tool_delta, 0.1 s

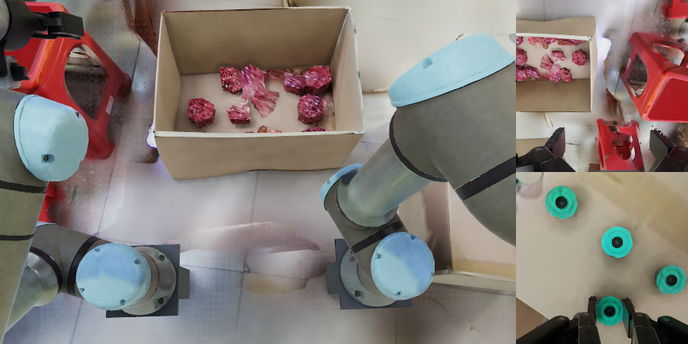R 532 954 349, -1 100 -1, 49 0 -87, 29. L -332 563 404, -1 88 48, -100 1 -4, 87. Camera 1377, 0 96 29, 100 0 0

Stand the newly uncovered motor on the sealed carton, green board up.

R500500500500500500475 L500500500500500500501
